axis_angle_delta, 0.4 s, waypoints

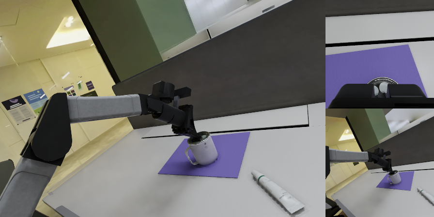R 621 -59 108, 71 -8 -70, -11 -99 0, 0. Camera 139 -429 390, 71 67 -22, 55 -72 -42

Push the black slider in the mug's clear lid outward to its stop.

position: -1.6 2.5 -2.9; rotation: -0.08 0.99 0.08 4.1
